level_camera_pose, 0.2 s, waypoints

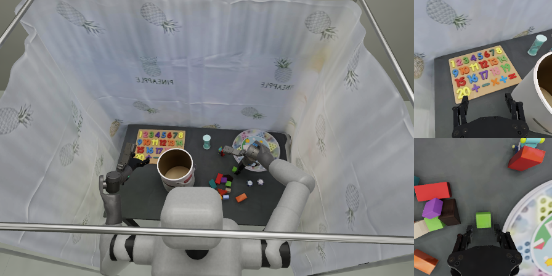R 177 1334 620, -23 97 11, 43 0 90, 44. L -339 1155 605, 23 58 78, 96 1 -29, 72. Camera 1366, 0 85 53, 100 0 0
R544834405477597511543500590044 L415789401523558578596501471072

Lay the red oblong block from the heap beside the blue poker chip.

R539826402459590516535499594072
